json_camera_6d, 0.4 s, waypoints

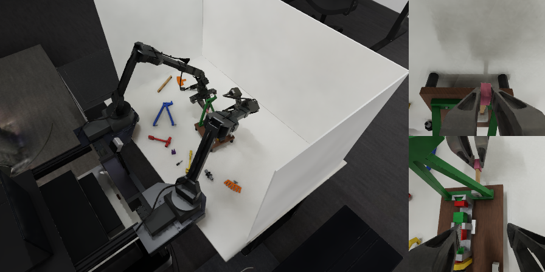R 111 -104 1412, -53 13 84, 81 -23 54, 54. L 11 -147 1533, 18 82 54, 89 -37 27, 11. Camera 1231, 0 -58 -81
{"right": {"position": [0.111, -0.104, 1.412], "rotation": [-0.261, -0.965, -0.018, 0.808, -0.228, 0.542], "gripper": 0.054}, "left": {"position": [0.011, -0.147, 1.533], "rotation": [-0.425, -0.435, 0.794, 0.888, -0.372, 0.271], "gripper": 0.011}}

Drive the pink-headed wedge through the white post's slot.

{"right": {"position": [0.111, -0.104, 1.412], "rotation": [-0.263, -0.965, -0.011, 0.807, -0.226, 0.545], "gripper": 0.055}, "left": {"position": [0.013, -0.144, 1.531], "rotation": [-0.416, -0.446, 0.792, 0.892, -0.369, 0.261], "gripper": 0.000}}
